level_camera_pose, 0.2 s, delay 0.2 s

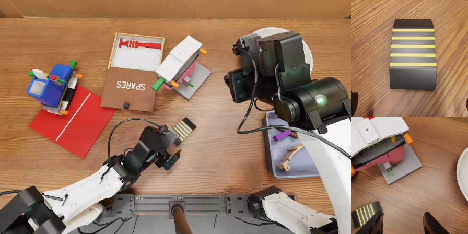R 153 502 264, -23 78 58, 94 2 35, 38. L -18 766 151, 49 72 49, 71 0 -71, 94. Camera 816, 1 95 30, 100 -1 0
R538626316477578558594502535038 L496692288549572549571500429094

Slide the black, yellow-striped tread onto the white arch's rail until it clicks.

L499694289550572549570500428094
